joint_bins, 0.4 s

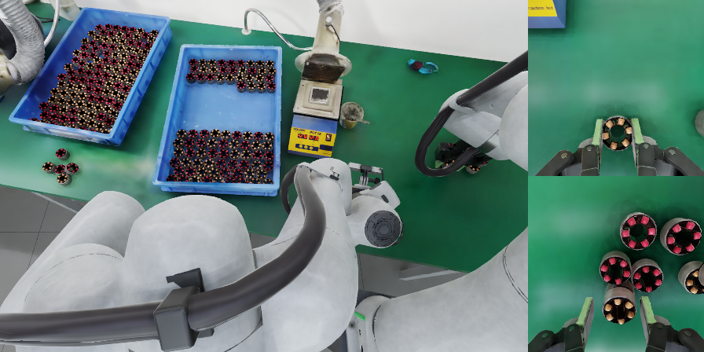R joints 6 22 -24 -133 17 151 -29, 482 -485 38, -2 0 -100, -1 -100 0, 55. L joints 71 -41 -136 -129 4 168 -78, 320 -191 19, 48 0 -88, 1 -100 0, 34. Camera -2 -3 831, 40 8 -91, 19 -98 0

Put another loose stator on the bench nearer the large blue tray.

126 127 130 128 126 129 129 155 131 129 125 128 128 128 130 0
